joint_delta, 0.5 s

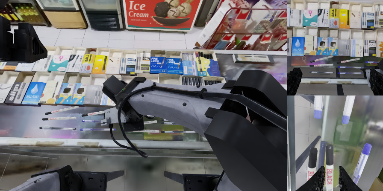R joints 52 110 68 -43 -4 -47, 210 53 17, 0 10 -100, 99 15 1, 22. L joints 13 76 100 -85 7 10, 270 273 330, 49 0 -87, 0 -100 0, 94. Camera 57 7 558, 45 1 -89, 2 -100 0

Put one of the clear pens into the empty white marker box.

R499515496502503501480
